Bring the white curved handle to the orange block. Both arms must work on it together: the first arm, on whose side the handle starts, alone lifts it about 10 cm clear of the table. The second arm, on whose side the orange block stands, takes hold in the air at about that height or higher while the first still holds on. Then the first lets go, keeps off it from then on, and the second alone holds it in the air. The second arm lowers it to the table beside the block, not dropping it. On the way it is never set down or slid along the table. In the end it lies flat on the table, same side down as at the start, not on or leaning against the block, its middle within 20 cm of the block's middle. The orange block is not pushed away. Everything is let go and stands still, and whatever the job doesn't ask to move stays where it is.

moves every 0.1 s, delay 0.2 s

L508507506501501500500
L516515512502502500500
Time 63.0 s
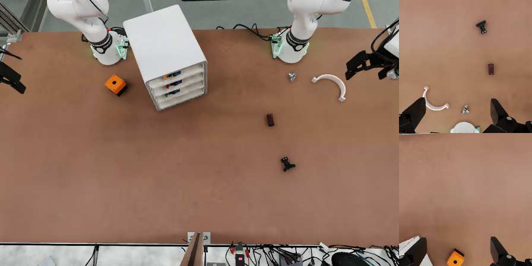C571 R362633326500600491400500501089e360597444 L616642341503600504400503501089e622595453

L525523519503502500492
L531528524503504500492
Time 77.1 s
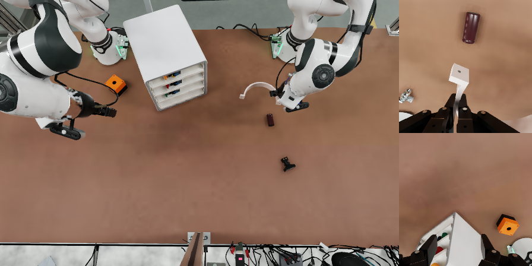C571 R414673331510594533404500529065e371609419 L580725375492593535404502474008e617597446

R520507500505504498500 L455497492501495503492
R520508500505504498495 L453497492501495503492
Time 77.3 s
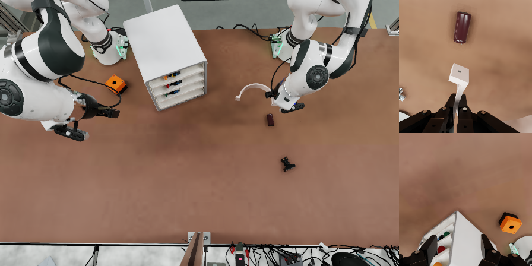C571 R417675331511593535405500531065e372610418 L574725374491593535405502470008e616597444

R521509500505505498495 L451498492501494503492
R523511500505505498500 L446497491501493503492
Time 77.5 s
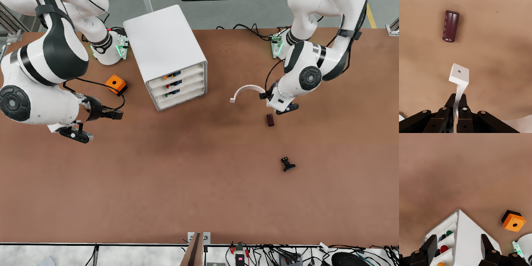C571 R419677331512592536405500532065e372611416 L569725373491593535405502468008e614598442

R520508500504504498500 L454497493502494503492
R521509499504504498500 L453497492502494503492
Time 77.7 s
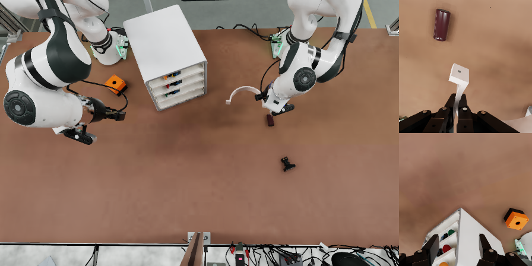C571 R421679332514591539406500534060e373612415 L562725371489593534406502465008e613599440

R523510499504505498500 L451497491502494503492
R524512499505505497500 L446497490501493503492
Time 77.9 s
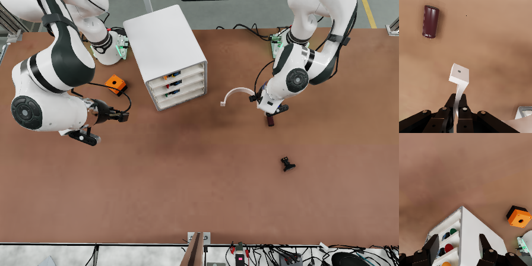C571 R423681333514590540406500534060e374613414 L557725370488593534407502463008e611599438

R521510498504505498500 L453497493501495503492
R521511498504505498500 L452497493501495503492
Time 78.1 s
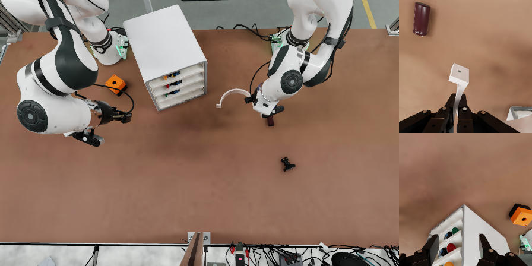C571 R425683333516589542407500536060e374613413 L551725369487593533409502460008e610601435

R522511498504505498500 L450497492502494503492
R524513499504505497500 L446496491502493503492
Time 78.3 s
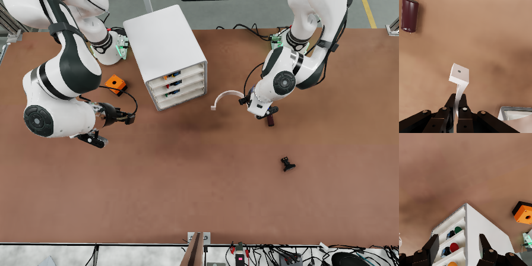C571 R427686333517588544407499537060e375614412 L545726368487593533409502458008e608602433

R520510499503504497500 L454496492501494503492
R520511500504504497494 L452496492501494503492
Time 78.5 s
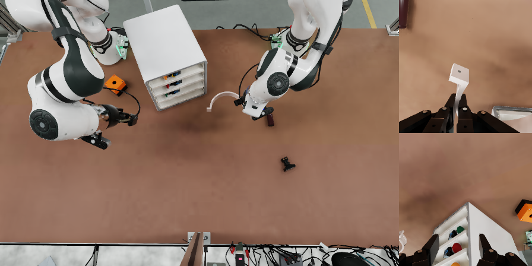C571 R430688334518587545408499539060e375615411 L539726366485593532411502455008e606603431

R520512502504505498494 L450496492501494503492
R522514503505505498494 L445495491502493503492
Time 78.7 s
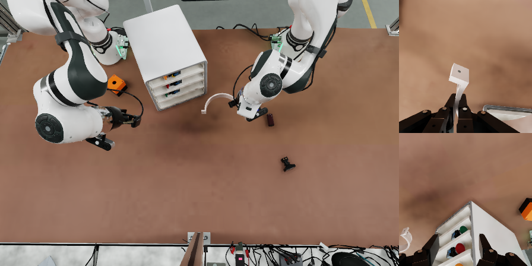C571 R432690334520586546408500539059e376616410 L533726365484594532412502452008e604605429

R519511502504505498500 L453495493502495503492
R519513503504505498500 L451496493502495503492
